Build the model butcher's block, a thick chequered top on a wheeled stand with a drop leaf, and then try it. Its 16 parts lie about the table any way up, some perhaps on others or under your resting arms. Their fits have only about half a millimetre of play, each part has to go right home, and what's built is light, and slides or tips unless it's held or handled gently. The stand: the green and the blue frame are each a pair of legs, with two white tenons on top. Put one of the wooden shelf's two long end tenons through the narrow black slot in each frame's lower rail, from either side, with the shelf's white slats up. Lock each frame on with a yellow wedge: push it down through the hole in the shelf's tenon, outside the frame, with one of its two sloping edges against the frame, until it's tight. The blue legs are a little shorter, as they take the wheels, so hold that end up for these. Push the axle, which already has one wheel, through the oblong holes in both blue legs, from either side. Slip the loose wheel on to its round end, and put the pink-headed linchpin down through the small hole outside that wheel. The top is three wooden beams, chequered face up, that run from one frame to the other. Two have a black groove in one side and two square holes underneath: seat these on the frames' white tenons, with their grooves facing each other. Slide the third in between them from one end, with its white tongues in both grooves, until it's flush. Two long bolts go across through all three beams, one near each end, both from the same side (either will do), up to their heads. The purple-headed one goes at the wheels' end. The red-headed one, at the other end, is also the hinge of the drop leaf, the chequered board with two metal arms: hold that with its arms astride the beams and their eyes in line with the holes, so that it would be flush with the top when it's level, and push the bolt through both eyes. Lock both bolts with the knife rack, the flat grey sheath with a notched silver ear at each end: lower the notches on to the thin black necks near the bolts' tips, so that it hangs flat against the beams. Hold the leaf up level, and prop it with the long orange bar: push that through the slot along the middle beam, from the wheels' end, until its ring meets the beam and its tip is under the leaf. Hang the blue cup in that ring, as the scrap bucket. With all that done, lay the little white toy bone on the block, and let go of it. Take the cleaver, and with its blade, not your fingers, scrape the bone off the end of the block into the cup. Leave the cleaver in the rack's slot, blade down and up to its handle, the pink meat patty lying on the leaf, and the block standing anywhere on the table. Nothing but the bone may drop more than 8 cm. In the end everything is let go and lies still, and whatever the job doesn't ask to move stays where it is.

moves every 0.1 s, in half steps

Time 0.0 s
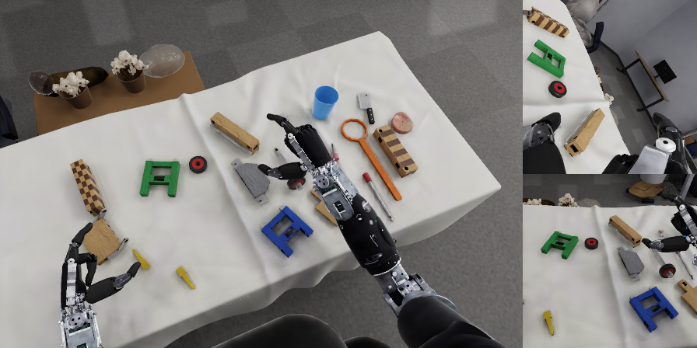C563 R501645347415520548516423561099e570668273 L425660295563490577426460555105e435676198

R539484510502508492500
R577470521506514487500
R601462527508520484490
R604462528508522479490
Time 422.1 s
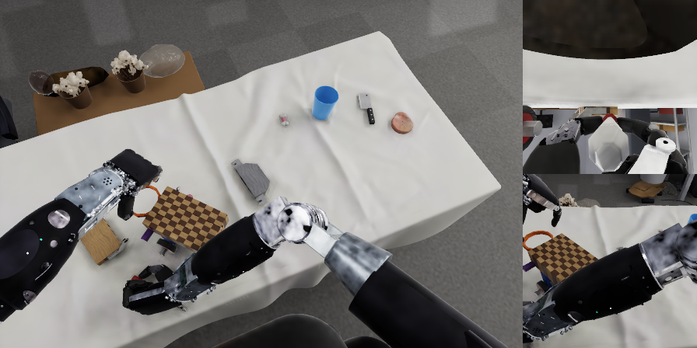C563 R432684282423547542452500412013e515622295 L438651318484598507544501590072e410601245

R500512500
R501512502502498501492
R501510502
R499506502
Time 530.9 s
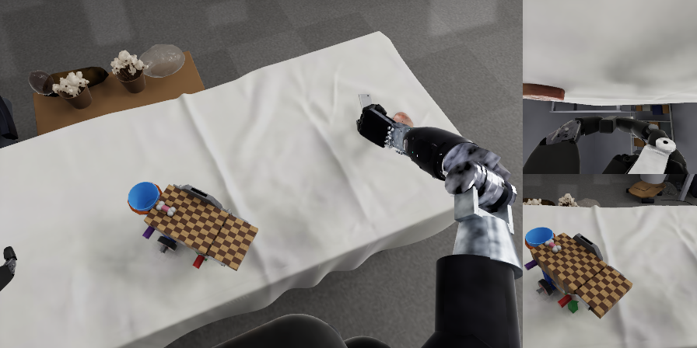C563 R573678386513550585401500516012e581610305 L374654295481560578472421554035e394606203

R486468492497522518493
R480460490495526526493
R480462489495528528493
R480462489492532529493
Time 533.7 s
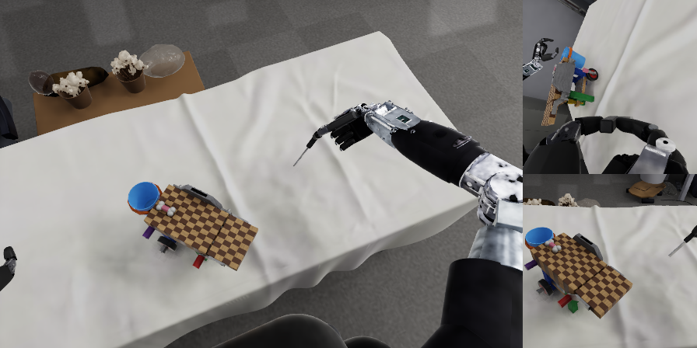C563 R528657358411538475520582553012e590614300 L374654295481560578472421554035e394606203

R463508476469516546493e501520498
R464508474473514540493
R464508474473514540493
R465510476475512539493
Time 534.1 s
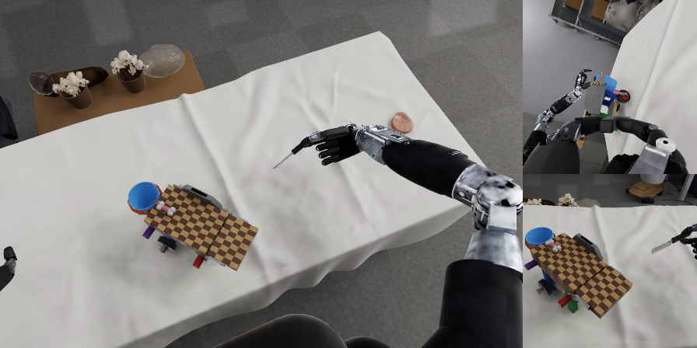C563 R520658353402504481497594534012e590619299 L374654295481560578472421554035e394606203

R465514476476512535493
R464516474479510532493
R464516474482508530493
R479510486489504518493
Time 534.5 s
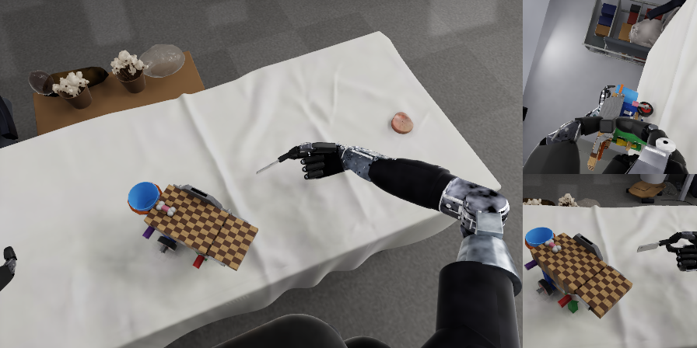C563 R514661349402481489479595522012e589626298 L374654295481560578472421554035e394606203

R493504494
hold
hold
R489460495500496500493
R480422490502490501493
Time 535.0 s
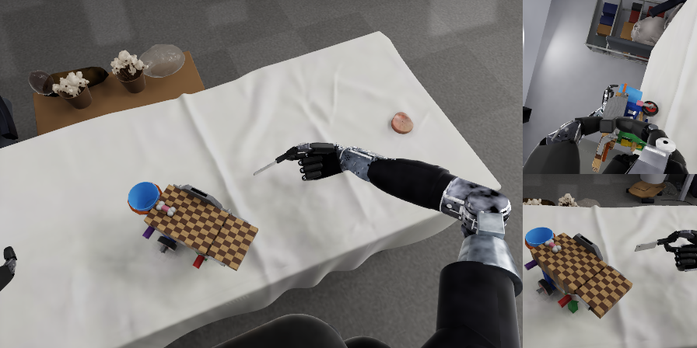C563 R512659348403480488478595521012e589626298 L374654295481560578472421554035e394606203

R474402487503484503493
R471404484501480502493
R453418475504478501493
R436430469504478501493
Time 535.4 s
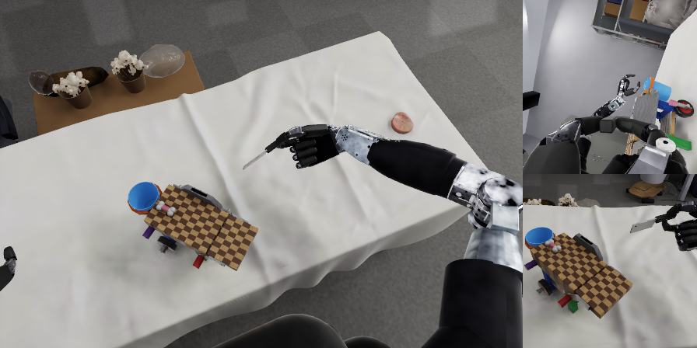C563 R506641344405480475475595519012e589618300 L374654295481560578472421554035e394606203

R422454459501476502493
R415472453503476503493
R410488449502476501493e441496526
R410496449502476501493e435494526
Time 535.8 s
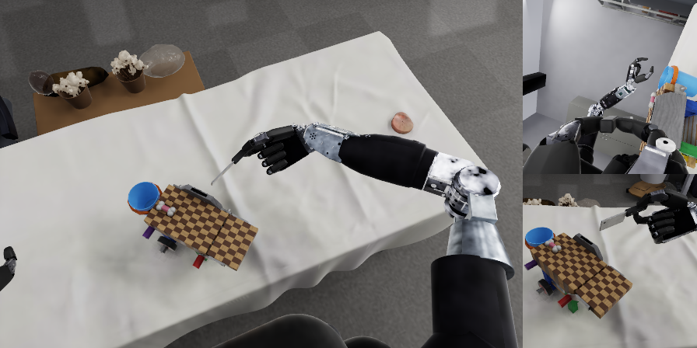C563 R487634334412480457471595515012e578617305 L374654295481560578472421554035e394606203

R411500452502478501493
R411506452502478501493
R428520458502482501493
R443528466501486502493
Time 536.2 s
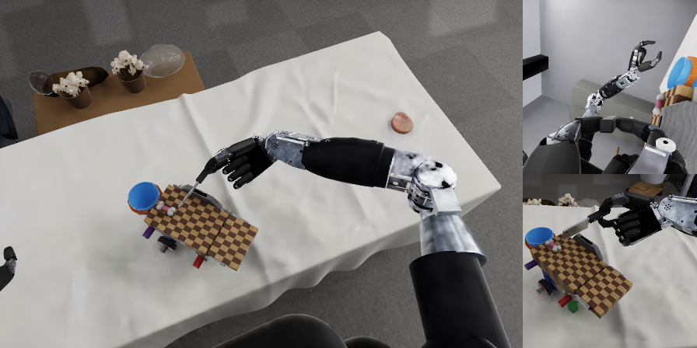C563 R472636326418480446469594513012e566619308 L374654295481560578472421554035e394606203

R469534484500492500493e464504505
R487534493e479500503
R498520499
R499506498
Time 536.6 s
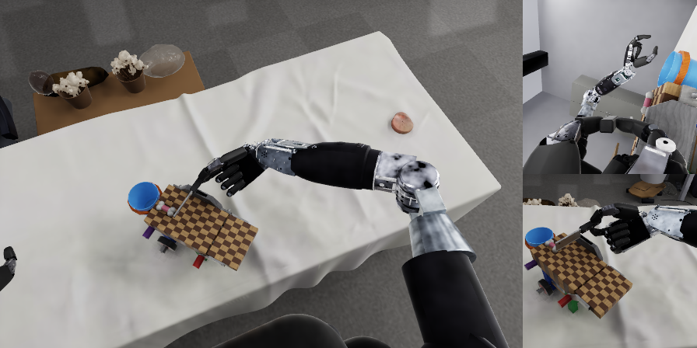C563 R468642323420480443468594512012e561621309 L374654295481560578472421554035e394606203

hold
hold
R500512500501502498493
R500522500503504497493
R496520501503504495493
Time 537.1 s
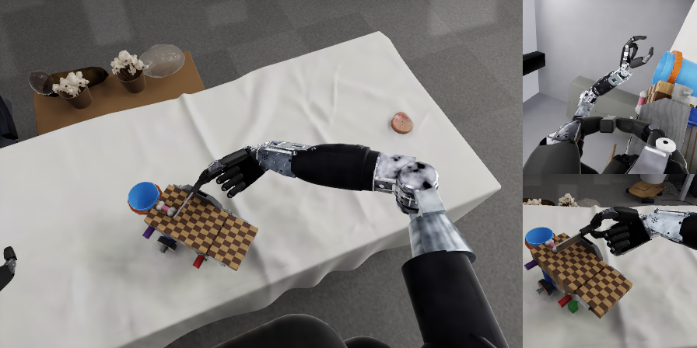C563 R468644324419483444470594514012e561621309 L374654295481560578472421554035e394606203

R491514504
R483508508
R479502511
R477498510e466488503
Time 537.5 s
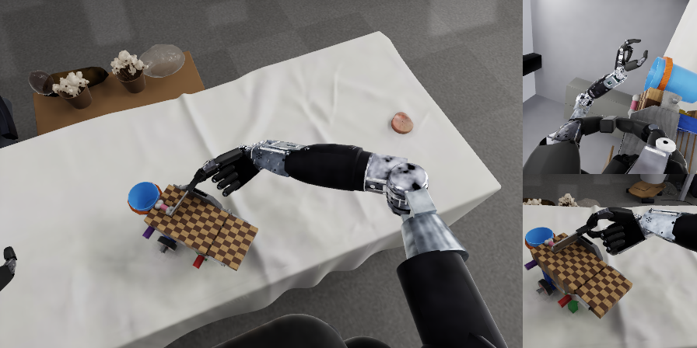C563 R465646326418483445471595514012e557622309 L374654295481560578472421554035e394606203

R477498510e467486501
R475498510
R475500510
R477500510
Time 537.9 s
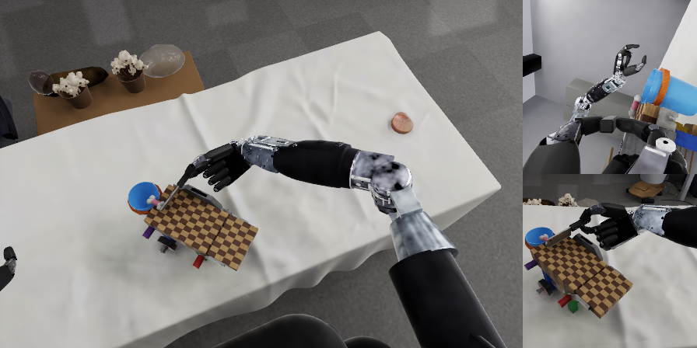C563 R460646328418483445471595514012e550621309 L374654295481560578472421554035e394606203

R477500510
R479498511
R481498507
R484500506
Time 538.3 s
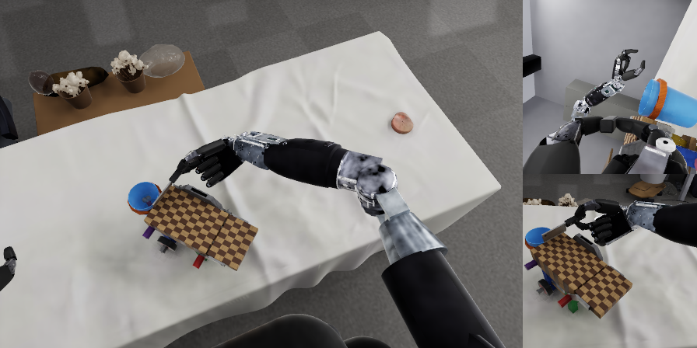C563 R456646330418483445471595514012e545621308 L374654295481560578472421554035e394606203

R491500502e482488499
R493500502e485486500
R491498504
R489498503
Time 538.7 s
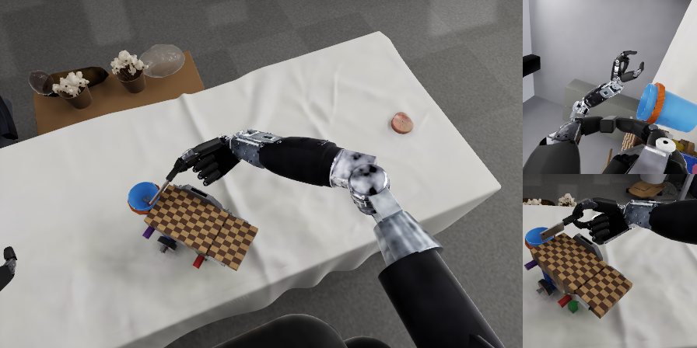C563 R455646331418484445471595514012e542620308 L374654295481560578472421554035e394606203

R489498503
R491500504
R493500502
hold
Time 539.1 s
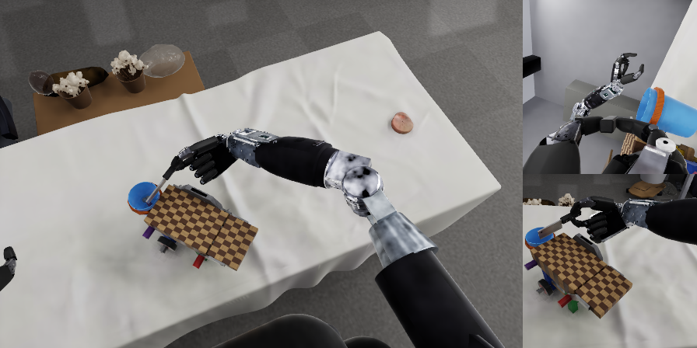C563 R453646332418483445471595514012e540621307 L374654295481560578472421554035e394606203

hold
hold
hold
R501476498
R502450499
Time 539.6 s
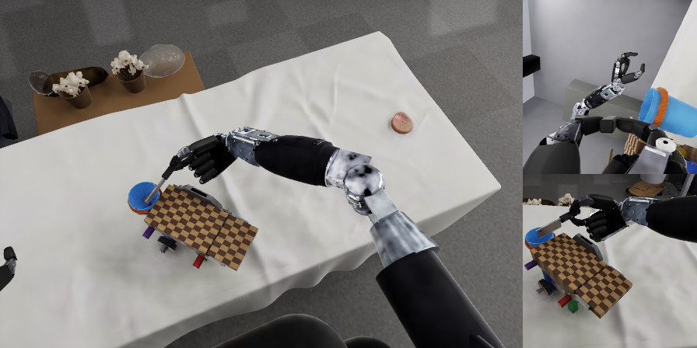C563 R453643332418484444472595514012e540619307 L374654295481560578472421554035e394606203

R507450496515492504493
R510466492530486506493
R515478490536482505493
R518482488542480507493
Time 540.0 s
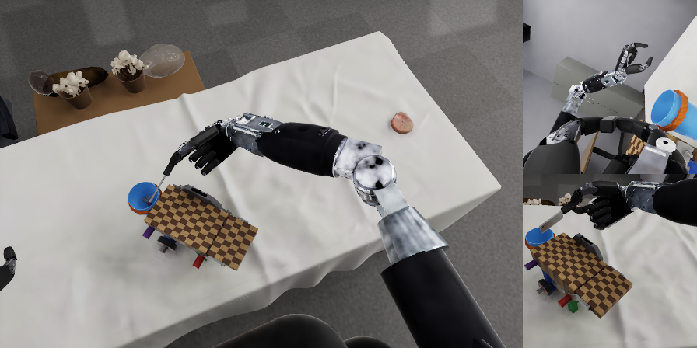C563 R455637330425492435467590528012e542613308 L374654295481560578472421554035e394606203

R518482486546478506493
R518482486550474507493
R518482486554472508493
R518482486556472509493
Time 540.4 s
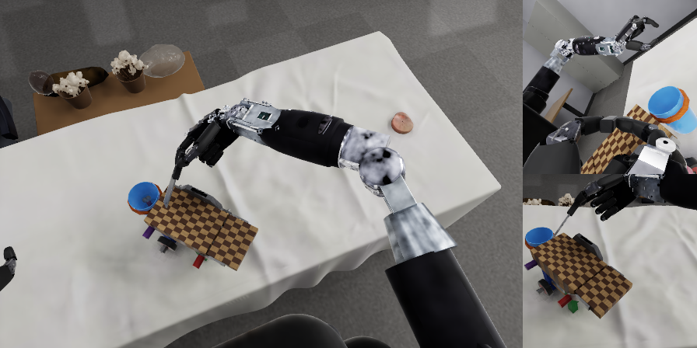C563 R460633327440520422452569555012e543605308 L374654295481560578472421554035e394606203

R518480486556472509493
R518480486558472509493
R518480486558470509493
R518480486558470509493
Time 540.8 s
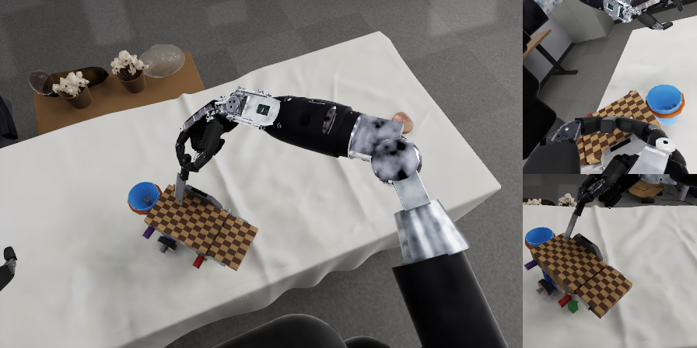C563 R463630324455550426435538565012e545597307 L374654295481560578472421554035e394606203

R518482486557472511493
R519482484555472510493
R519480484552474508493
R519480484550476507493
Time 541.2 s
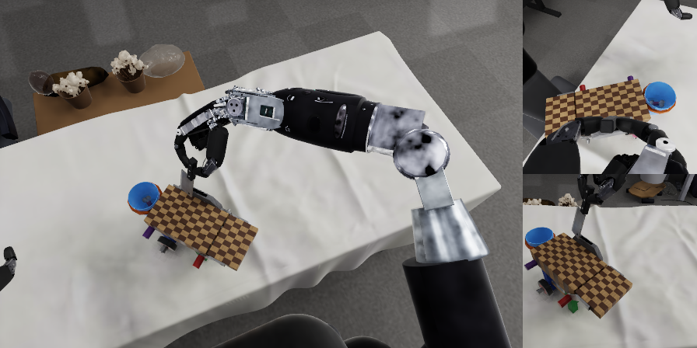C563 R467627321465575444420507559012e549587305 L374654295481560578472421554035e394606203

R519480484545478508493
R519480484540480506493
R519488484531482506493
R519498484526486505493
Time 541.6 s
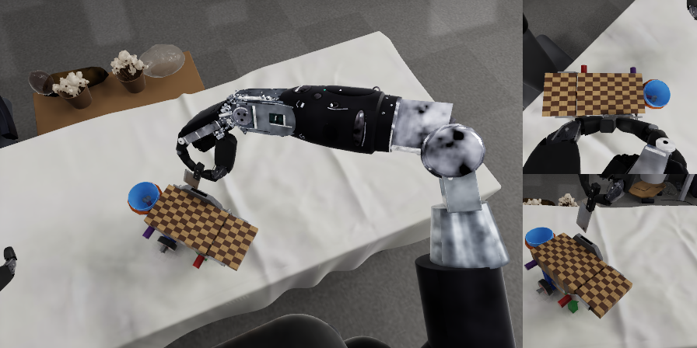C563 R471624317468587462412488547012e553581303 L374654295481560578472421554035e394606203

R513516491514494502493
R505526495
R502520499
R501508498
